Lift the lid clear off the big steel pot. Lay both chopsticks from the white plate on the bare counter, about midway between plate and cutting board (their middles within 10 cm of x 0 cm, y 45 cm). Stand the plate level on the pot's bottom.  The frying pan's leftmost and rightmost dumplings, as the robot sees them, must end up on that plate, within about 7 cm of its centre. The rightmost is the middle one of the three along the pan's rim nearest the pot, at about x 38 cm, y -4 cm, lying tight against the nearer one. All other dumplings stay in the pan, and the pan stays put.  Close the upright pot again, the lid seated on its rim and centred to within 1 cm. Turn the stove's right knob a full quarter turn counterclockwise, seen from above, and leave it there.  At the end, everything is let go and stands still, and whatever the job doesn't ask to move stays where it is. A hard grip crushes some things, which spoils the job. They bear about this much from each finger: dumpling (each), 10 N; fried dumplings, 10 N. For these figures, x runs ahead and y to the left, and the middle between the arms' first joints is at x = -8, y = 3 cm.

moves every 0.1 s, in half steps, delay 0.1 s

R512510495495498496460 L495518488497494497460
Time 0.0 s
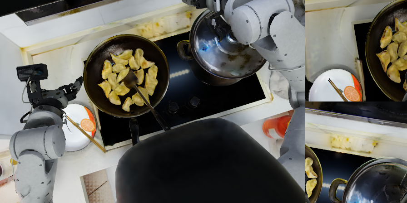C580 R535643358466559573589496545121e614652282 L430673299490560579599497515120e417683188

R523520493489498495460 L491538476494486494460
R545534489480496490461 L488568457490478493460e490490445
R557544484475494486480e543462482 L488588444487472489460e491486430
R566546485473496485491e548454480 L489602436482472490460
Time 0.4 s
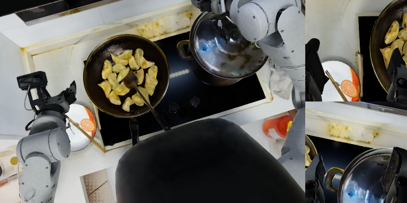C580 R540649355466568564587497549076e616650281 L427682294483564575596493528071e417683182

R573544487474498481500 L493602437483472488467
R569544486474496483500 L498602439485472487483
R564546484473496485500 L500602439485472487494
R566546483474496483500 L502606440483472486500
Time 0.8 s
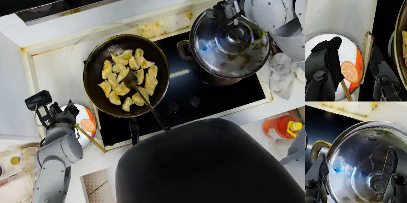C580 R552659351472583548584497554071e623643277 L424701282474573563587489548032e421684170

R568544484474496481500 L504604440485472487500
R569542486474496483500 L508604442485472487500e588532460
R569542486474496483500 L510606442485472487500e603536465
R561536488478498485500 L512594449487474488500
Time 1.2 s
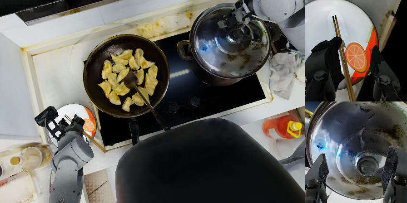C580 R564669347480594529581499559071e628634274 L424721271469580550575488566032e433687162

R551528491481498488500 L510578455488478490500
R538518493488498492500 L510556469492486493500e571514489
R528514496492500493500 L507544477494490494500e577516495
R513506498495500496500 L505524485495492494500
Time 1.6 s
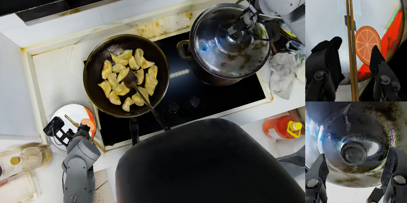C580 R572675344487598517579500561071e629627273 L426735264467585541565489575032e446691159

R506500502 L500510492
R500498500
hold
hold
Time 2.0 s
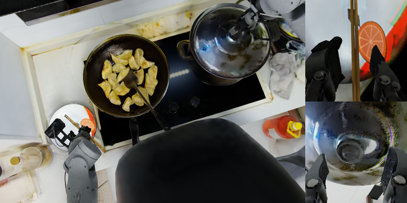C580 R574675344488598516579500561071e629626273 L426737262468586539563489577032e451692159

R498526487 L500526500
R495550477 L502550501502498501500
R498544479 L503544497e558506501
R501532490 L506530495e561506506
R501528498e504492495 L501526496
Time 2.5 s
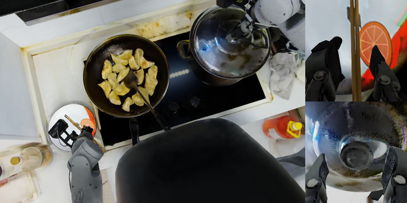C580 R573682342488598516579500561071e631627271 L426743263467586540563489577032e457692159

R503522497e503490497 L501518496
R504506499 L501508498
R499498502502500501460 L500500500500500500467
R500500500500500500460 L500500500500500500467
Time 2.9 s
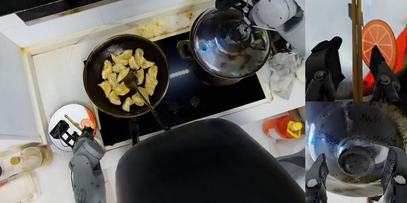C580 R573685341488598516579500561065e631626271 L426746262467586539562489577026e461693159

R500500500500500500460 L500500500500500500479
R500500500500500500460 L500500500500500500490
R500500500500500500460 L500500500500500500490
R500500500500500500460 L500500500500500500490
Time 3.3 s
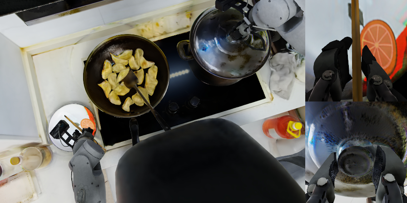C580 R573685341488598516579500561045e631626271 L426746262467586539562489577010e461693159

R500492500 L500492500
R500484500 L500484500
R500470500 L499470502e523504507
R499458502 L499462502e528504511
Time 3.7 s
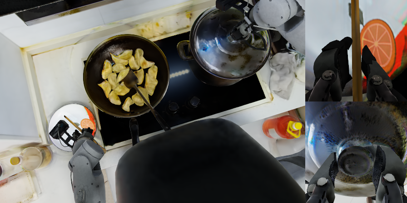C580 R573684341488598515579500561045e631626271 L426744262467586539562489577010e461693159

R497452503 L501458503
R496450507e496470501 L499456502
R496466507e496474499 L499472504
R500482508 L499488504e508502507
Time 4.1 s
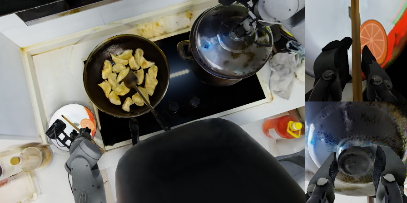C580 R573676340488598514579501561045e631623271 L427737262467586539562489578010e464693160

R498494506 Le511502505
R499496504
R499494504
R499494504
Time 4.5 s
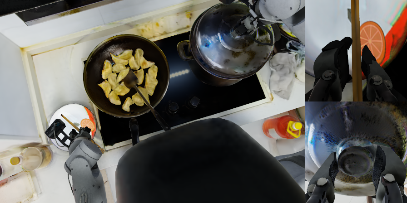C580 R573676341488598515579500561045e631622271 L427736262467586539562489577010e465693161

R499496504
R499498502
R499498502
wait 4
R512498481 L495500490500502500490
R527498460 L492500479501506503490
R547498429 L483502461500510506490
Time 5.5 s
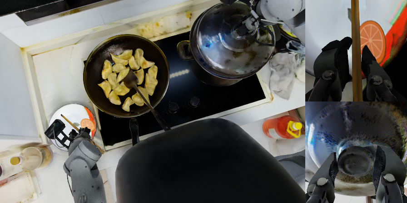C580 R574675339488598516579500561045e632622268 L426736261468586540563488576010e465692159

R562498410498502499490 L481506448500512506490
R569500400 L476506442502512507490
R556494423 L477506438502512507490
R549492425e538500413 L485504460499506504490
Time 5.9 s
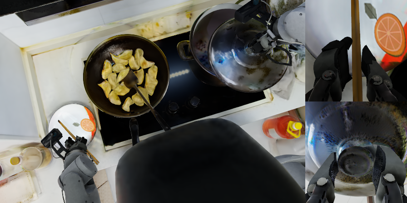C580 R585675325490598515580499561045e641623256 L423736253468583545571490570010e464687148

R558494401e533430368 L485504460499506504490
R573496374499498504490e519376326 L482502457503512505490
R596496348e501348282 L477506438500512506490
R630498327497512503490e487352242 L480506437500512506490
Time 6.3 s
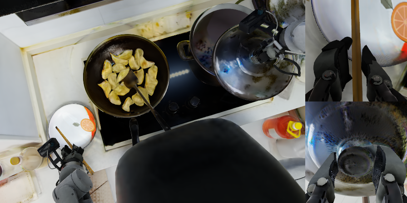C580 R587674317491598515575497566045e643615245 L419737244468582548576491564010e465679138

R647498313496520507490e468378220 L482506438500512506490
R646500309496522511490e448412218 L480506437498512506490
R630506319498522512490e436452243 L482506438498514506490
R605512346499518510490e430486296 L484506438498514506490
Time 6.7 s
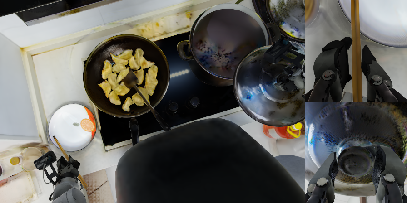C580 R606674293492599513575498566045e639596215 L416737233470580552582494556010e466668129

R557554413499512502490 L487510435496512505490
R522592465498506499490 L489510436497512503490
R493616483 L491510434495512503490
R485622493e528500563 L491510434495512503490
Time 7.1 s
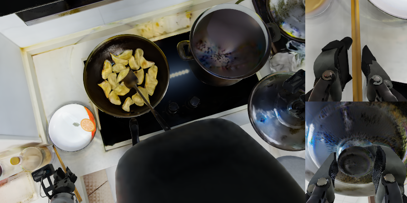C580 R618686278492599514580498561045e634596195 L414738222473579555588497548010e466658123

R478624497497500503490e527492580 L496514440495512503490
R478626489497500503490 L496520444495510503490
R469624490502498507490 L498524451496508501490
R464622493508498509490e523516600 L497526455498508499490
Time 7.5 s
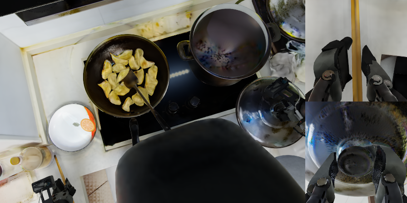C580 R615709280491598517580497560045e639598209 L414740212477580555592499540010e466650119

R460618494512500510490e519514615 L499526462498506499490
R463618484508498509490 L499528464496504501490
R467592484 L502526473e508504502
R472564489 L503524478498504499490e510508503
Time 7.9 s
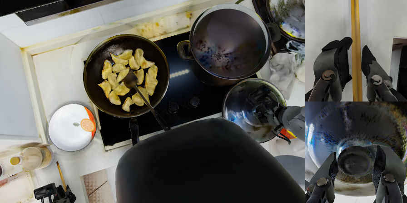C580 R609730282485595527580495560045e644604227 L413745205479581555593500536010e466647119

R480538498e500520552 L502518488
R485526500e495508549 L499512491
R495516494 L501506496
R499510491
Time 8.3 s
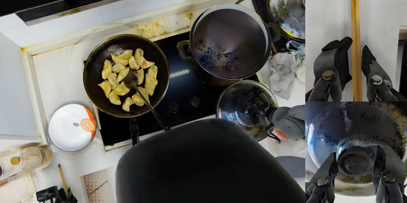C580 R605736282484595527579496561045e644608236 L414748202480581555594500534010e467648119

R500504494
R499502496
R499502496
R499502496
R499502496
R499502496
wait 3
R499500497502500501525 L500500500500500500516
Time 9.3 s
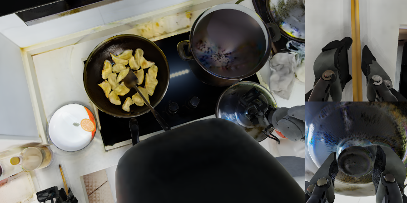C580 R605737282484595526579496561045e644609237 L414749202480581555594500535010e467648119

R498500499502500501525 L500500500500500500516
R501500498500500500522 L500500500500500500513
R504500499501500498506
hold
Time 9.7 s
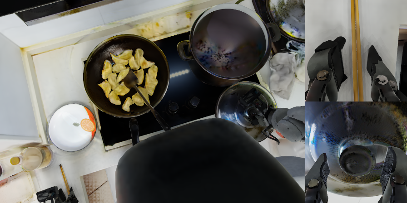C580 R605737282484595527579496561069e644609237 L414749202480581555594500535025e467648119

hold
hold
R501482498 L501478504499504504500
R501464498 L502456507500508506500
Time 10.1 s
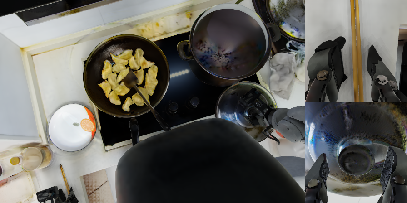C580 R605737281485595527579496561069e644607236 L414748202480581555594500534025e467648119

R501434503500502500500 L505448516500516515500
R503412509e453402489 L510450522499524523500
R509404519500500500500e440394490 L516468530500528525500e521492500
R516408516497498497500 L518486529501528523500e518506503
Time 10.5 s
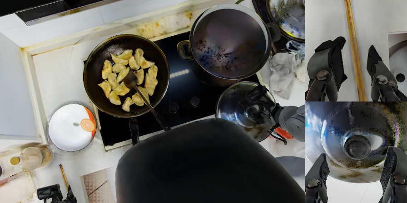C580 R605724282483595526580498559069e639595232 L415739206477578558597512521025e468643118

R516408524497502497500 L517494533502526521500
R511406531 L517494533501526523500
R505406539503502499500e452448460 L516492534501528523500
R499408544504504501500e454454467 L519494533502528521500
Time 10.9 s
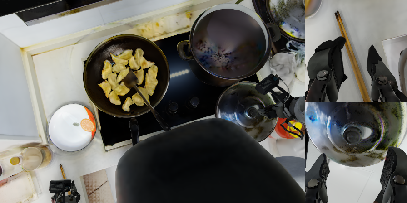C580 R606706285483596522581501559069e629582226 L418738212475574562596529503025e469644118

R488416551507504504500 L516494534501528523500e495512503
R480422557508504507500 L519496533501528523500e497514503
R464432560512506510500 L516494534503526524500
R457438564513506512500 L517496533501526523500
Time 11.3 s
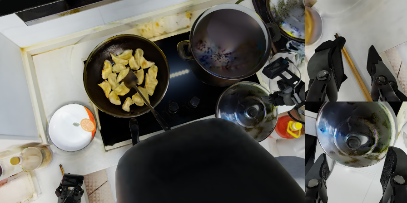C580 R602691293479594526583503555069e624576221 L421736218476569568587546484025e467646118

R449446564513506512500 L517500533499528523500
R446450567514506515500 L516502534501528523500
R442454564514504515500 L516502536501528523500
R444454564514504515500 L516504534501528523500
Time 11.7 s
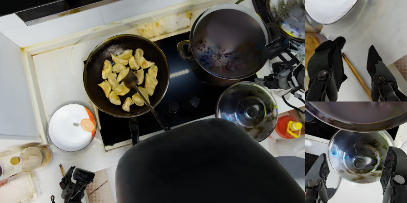C580 R592680306472589535586507551069e624577221 L425736225478565573573560469025e461648119

R442454564514506515500 L514506536501526523500
R442454564514506517500 L514510536501526523500
R441454561512506516500 L513512540501526523500
R440454563512506516500e506508535 L513512540500526525500
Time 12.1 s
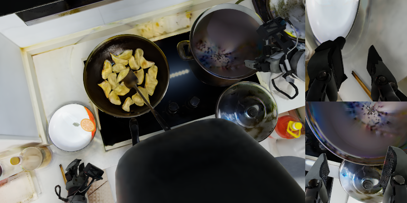C580 R581671318465582544587512548069e627579225 L427738232481561577555572457025e455652121

R447460555512504514500 L510512535502524521500
R457468545511504512500 L510512528501520517500
R469476532508502509500 L506508521500514513500
R475480526505502506500 L505504518499510510500
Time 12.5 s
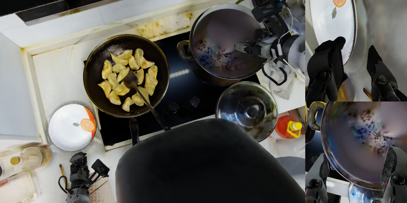C580 R572664328459575551587516546069e628581231 L430740238485558580537578450025e449657123

R487488515 L501502509500506506500
R494494506
R499498504
R499498504
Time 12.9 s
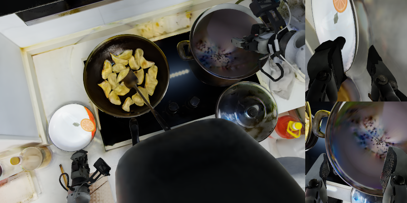C580 R569663330458574552588517545069e628581233 L430741240485557581532580449025e448658124

R499496504
hold
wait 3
L495518523
L490534545
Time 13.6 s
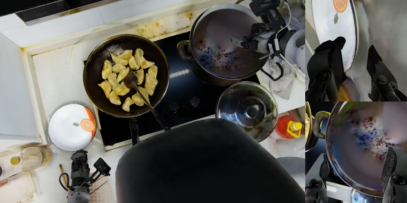C580 R569662330458574553588517545069e628581233 L430741240486558580532580449025e447659125

L491524543
L494516532
L494518525
L494510519
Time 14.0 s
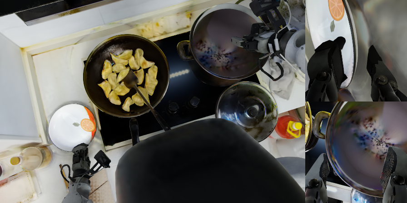C580 R569662330458574553588517545069e628581233 L429746247486558580532580448025e446666129

L497502510
L499500502500498500474
L500502500500498500474
L500500500500498500485
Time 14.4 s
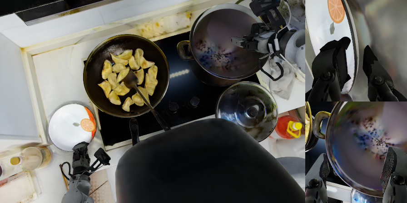C580 R569662330458574553588517545069e628581233 L428747249485557581532580449011e446668131

L500500500500500500493
L500500500500500500493
L500500500500500500493
L500494500
L500488500
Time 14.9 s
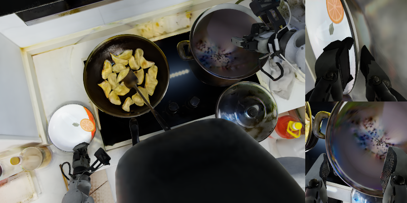C580 R569662330458574553588517545069e628581233 L428747249485558580532580449007e446668131

L499478502
L497468503
L496456505
L497452503
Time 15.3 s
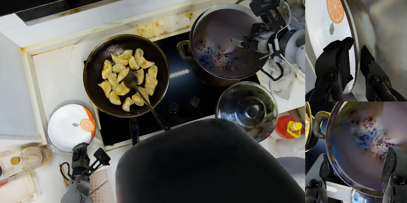C580 R569662330458574553588517545069e628581233 L429744248486558580532579448007e446666130

L497464503e488482492
L497484503e488490498
L499494504
L499494504
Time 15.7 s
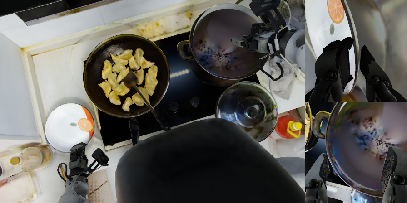C580 R569662330458574553588517545069e628581233 L428739248485558580532579448007e444664128

L497494503
L497494503
L499494504
L499496502
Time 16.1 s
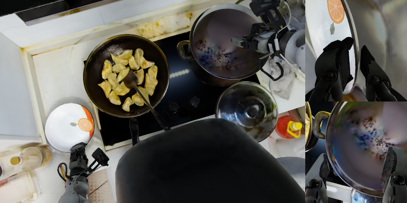C580 R569662330458574553588517545069e628581233 L428739248485558580532579448007e444664128

hold
hold
hold
hold
R496502501499500502463 L497484503498502499493
